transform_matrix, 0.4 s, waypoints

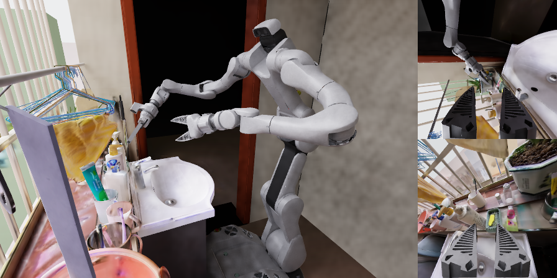R 648 -297 197, 61 46 -64, 14 -86 -49, 56. L 436 -64 301, 49 -81 -33, -13 30 -94, 81. Base. Camera 631 924 620, -32 -88 -34, -94 34 0
right matrix: 0.778 0.136 0.613 0.648 -0.212 -0.862 0.460 -0.297 0.591 -0.488 -0.642 0.197; gripper: 0.056
left matrix: -0.864 -0.127 0.488 0.436 -0.502 0.305 -0.810 -0.064 -0.046 -0.944 -0.327 0.301; gripper: 0.081
base: 0.000 0.000 0.000

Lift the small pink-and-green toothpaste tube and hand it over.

right matrix: 0.769 0.006 0.640 0.694 -0.066 -0.994 0.090 -0.341 0.636 -0.111 -0.763 0.099; gripper: 0.057
left matrix: -0.864 -0.127 0.487 0.436 -0.502 0.304 -0.810 -0.064 -0.045 -0.944 -0.326 0.301; gripper: 0.082
